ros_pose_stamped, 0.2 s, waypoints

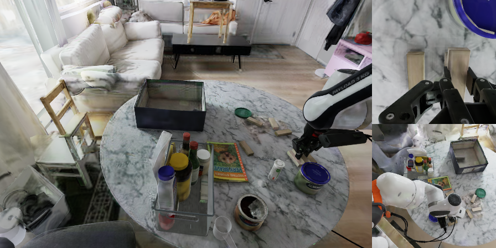R 475 -239 45, -1 -1 -100, 47 88 -1, 25. Camera 369 454 597, 59 -51 -63, -63 -78 5
pose: {position: {x: 0.4754, y: -0.2394, z: 0.0447}, orientation: {x: -0.244, y: -0.970, z: 0.006, w: 0.005}}
gripper: {position: 0.0250}

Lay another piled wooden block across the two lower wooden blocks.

pose: {position: {x: 0.4893, y: -0.2477, z: 0.0346}, orientation: {x: -0.253, y: -0.967, z: 0.003, w: -0.005}}
gripper: {position: 0.0003}
